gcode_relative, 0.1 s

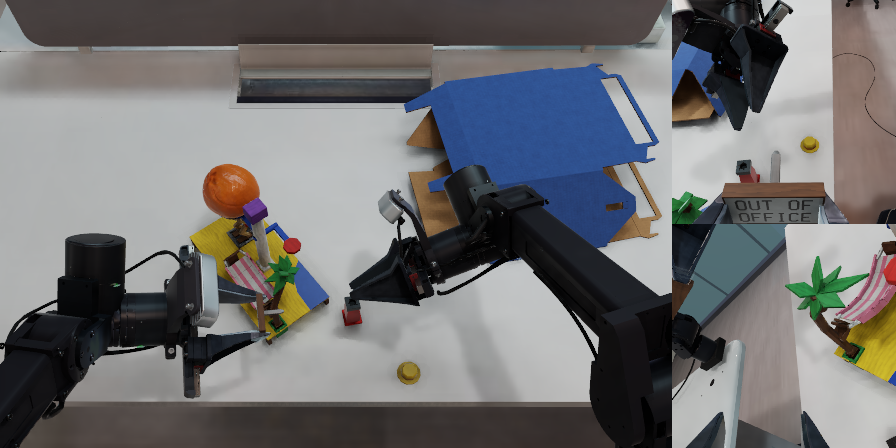R 352 -15 154, -25 92 -29, 72 -2 -70, 40. L 289 107 208, 17 -94 -31, -98 -15 -10, 43. Camera -3 10 867, 53 1 -85, 1 -100 -1

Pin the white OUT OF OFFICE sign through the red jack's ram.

T1 G91 G1 X3.6 Y-2.2 Z-5.0 A-1.3 B-3.4 C1.5 S39.7
T2 G91 G1 X-1.9 Y3.3 Z-0.3 A-0.1 B0.4 C0.6 S0.0
